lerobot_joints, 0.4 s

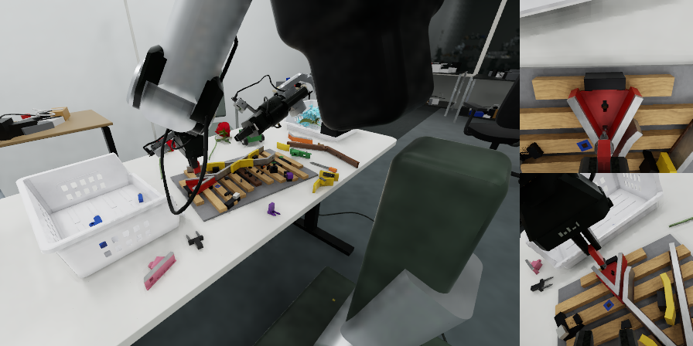R joints -47 -47 68 -86 31 -20 4, 311 9 158, 18 89 -42, 85 -35 -39, 20. L joints -35 28 -21 -94 31 92 -23, 332 179 116, 2 -5 -100, 98 -17 3, 10. Camera -295 509 447, 62 -62 -48, -70 -71 0
{"right_j1.pos": -47.1, "right_j2.pos": -46.8, "right_j3.pos": 67.7, "right_j4.pos": -85.5, "right_j5.pos": 31.2, "right_j6.pos": -19.6, "right_j7.pos": 3.7, "right_grip.pos": 21, "left_j1.pos": -35.1, "left_j2.pos": 27.9, "left_j3.pos": -21.3, "left_j4.pos": -94.1, "left_j5.pos": 31.0, "left_j6.pos": 91.8, "left_j7.pos": -22.8, "left_grip.pos": 11}

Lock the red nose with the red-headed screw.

{"right_j1.pos": -51.1, "right_j2.pos": -45.4, "right_j3.pos": 69.2, "right_j4.pos": -81.2, "right_j5.pos": 32.5, "right_j6.pos": -23.7, "right_j7.pos": -2.2, "right_grip.pos": 21, "left_j1.pos": -38.3, "left_j2.pos": 29.3, "left_j3.pos": -24.7, "left_j4.pos": -90.1, "left_j5.pos": 31.8, "left_j6.pos": 91.1, "left_j7.pos": -24.8, "left_grip.pos": 0}
